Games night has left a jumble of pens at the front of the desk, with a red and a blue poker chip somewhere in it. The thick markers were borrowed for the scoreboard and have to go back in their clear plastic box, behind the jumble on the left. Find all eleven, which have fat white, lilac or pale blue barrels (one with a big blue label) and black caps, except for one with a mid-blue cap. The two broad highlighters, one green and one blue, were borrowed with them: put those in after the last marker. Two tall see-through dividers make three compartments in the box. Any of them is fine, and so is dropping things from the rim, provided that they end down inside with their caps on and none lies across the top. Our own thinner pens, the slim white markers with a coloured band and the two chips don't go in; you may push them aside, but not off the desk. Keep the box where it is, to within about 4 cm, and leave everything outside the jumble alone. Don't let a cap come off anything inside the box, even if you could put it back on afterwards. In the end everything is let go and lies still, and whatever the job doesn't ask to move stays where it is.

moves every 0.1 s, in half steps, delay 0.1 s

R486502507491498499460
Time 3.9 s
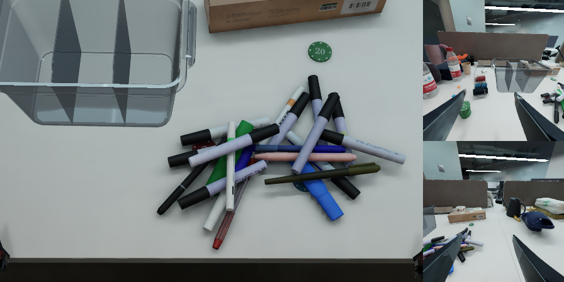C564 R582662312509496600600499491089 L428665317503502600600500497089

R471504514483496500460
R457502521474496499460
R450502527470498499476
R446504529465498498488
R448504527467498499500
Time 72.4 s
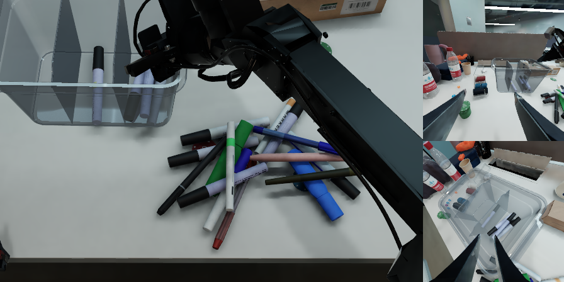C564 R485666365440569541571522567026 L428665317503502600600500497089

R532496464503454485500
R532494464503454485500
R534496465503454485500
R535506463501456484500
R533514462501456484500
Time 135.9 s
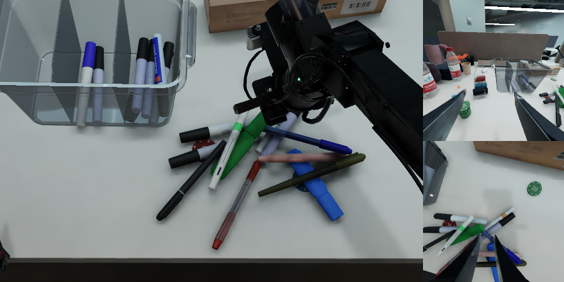C564 R530693359490594532595500532026 L428665317503502600600500497089

R512490503503550499500
R509492504503550499500
R511498502502550497500
R511498502502548497500
R513496502502548497500
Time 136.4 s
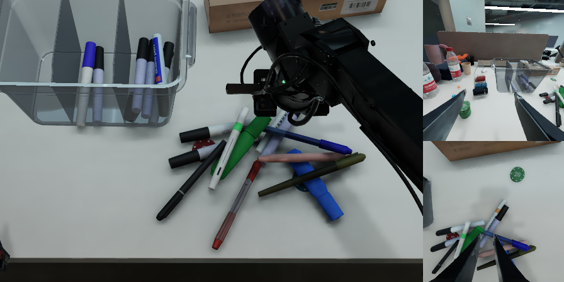C564 R531692359501595532600500496026 L428665317503502600600500497089

R513496502502550497500
R513496502502550497500
R512498501502550497500
R513496499502550497500
R513496499502550497500
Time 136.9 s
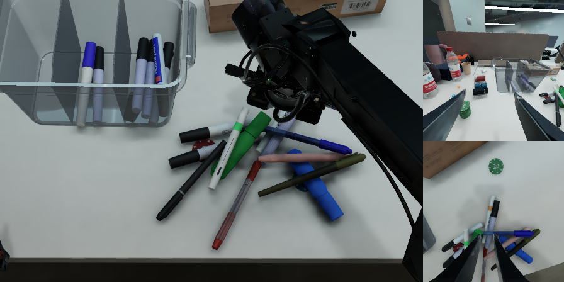C564 R532692358512595528592500461026 L428665317503502600600500497089

R512496501503532495500
R511496502503516495500
R509496504506506495500
R508494506506502495500
R507494507506502495500
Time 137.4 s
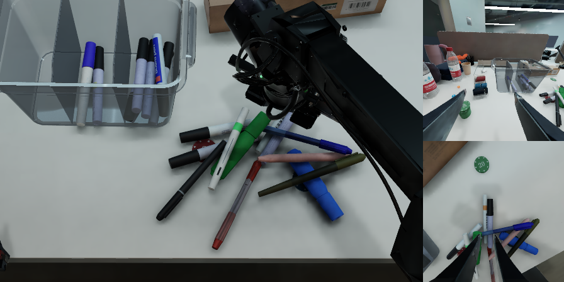C564 R533693358517595525584499446026 L428665317503502600600500497089

R506492509505502496500
R504492505
R503496502
hold
hold
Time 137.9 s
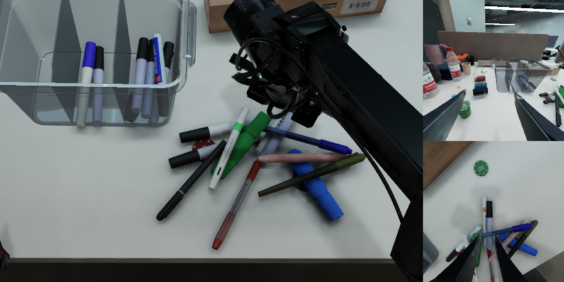C564 R534692358519595527584499446026 L428665317503502600600500497089

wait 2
R500526500
R498554499
R500570507
R503570517
R506560516
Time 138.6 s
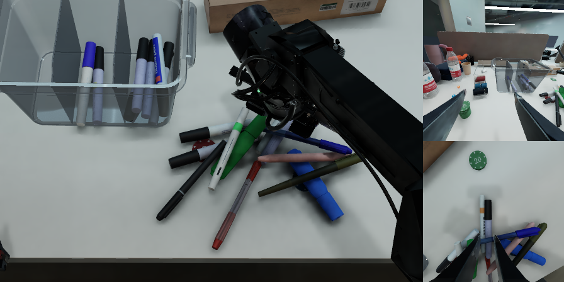C564 R534700358519594527584499446026 L428665317503502600600500497089

R508550513
R505532511
R503524507
R501516503
R501516498
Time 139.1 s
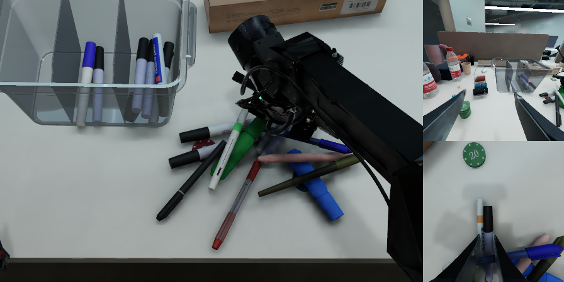C564 R535707361518594528583500445026 L428665317503502600600500497089

R501516496497498498480
R501516496497498498480
R503514495496498499490
R502516494496498499494
R499514494496498499494
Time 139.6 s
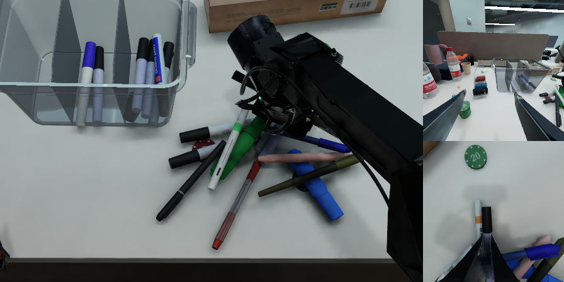C564 R535707362519594529584501445013 L428665317503502600600500497089

R499514494496498499494
R502512494499498497490
R502508497503498495490
R504502501508500491490
R506496502513500487490
R508494506516500487500
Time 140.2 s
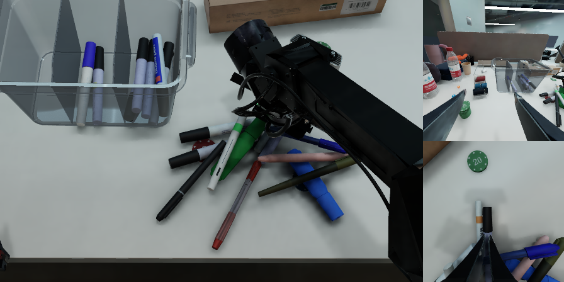C564 R535706362522591534584500446005 L428665317503502600600500497089

R506492509517500490507
R510486514518500488507
R500500500500500500506
R500500500500500500500
hold
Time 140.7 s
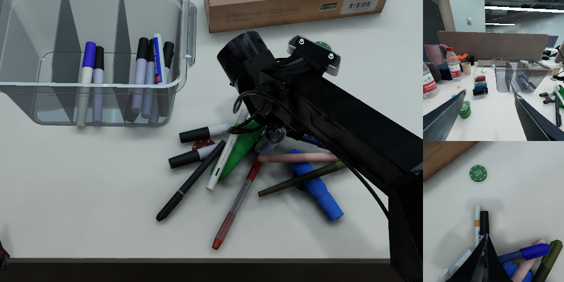C564 R537706363528587541584498446003 L428665317503502600600500497089

hold
hold
hold
R495480494499500502524
R490462486495500504524
